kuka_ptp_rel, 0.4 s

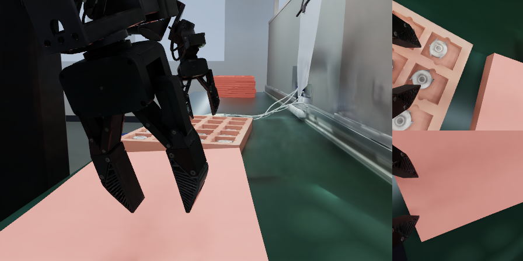R joints 26 -55 -5 -72 13 -17 47, 245 -521 102, 23 23 -94, 94 -29 16, 60. L joints 24 18 -28 -120 -60 45 -55, 237 115 104, 24 -22 -95, -93 -33 -16, 61. Camera 314 -853 239, -10 98 -18, 100 10 0

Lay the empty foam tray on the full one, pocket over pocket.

R: PTP_REL {A1 -6.49, A2 -2.22, A3 6.62, A4 8.90, A5 7.65, A6 -7.18, A7 -1.50}
R: GRIP(50.7)
L: PTP_REL {A1 -7.50, A2 -3.23, A3 -14.00, A4 8.07, A5 -9.97, A6 7.32, A7 -5.18}
L: GRIP(50.9)
